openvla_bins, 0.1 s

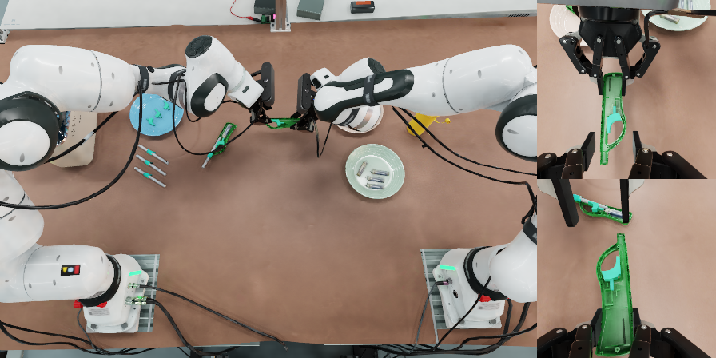R 88 -194 1093, -54 24 81, 7 -94 32, 38. L -2 -206 1024, 45 27 85, 0 95 -30, 46. Camera 1050, -2 -32 -95

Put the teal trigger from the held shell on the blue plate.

128 128 128 128 128 128 1 128 128 128 128 128 128 132
